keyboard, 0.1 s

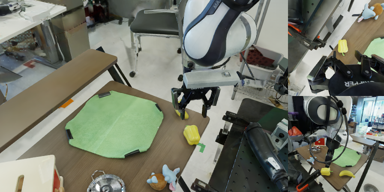R 154 528 535, 3 98 -20, -99 0 -14, 66. Camera 620, 0 64 77, 100 0 0

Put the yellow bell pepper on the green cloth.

> f13 s3
